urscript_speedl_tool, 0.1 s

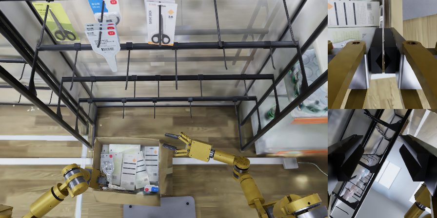R -5 1379 346, -92 22 33, -20 47 -86, 44. L -307 1471 145, 17 99 -4, -14 -2 -99, 2. Camera 1909, -1 94 35, 100 1 0

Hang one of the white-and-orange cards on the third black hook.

speedl(in_tool([-0.065, 0.093, 0.179, -0.11, -0.04, -0.56]), a=5) # right
rq_move(129) # right
speedl(in_tool([0.000, 0.000, 0.000, 0.00, 0.00, 0.00]), a=5) # left
rq_move(255) # left
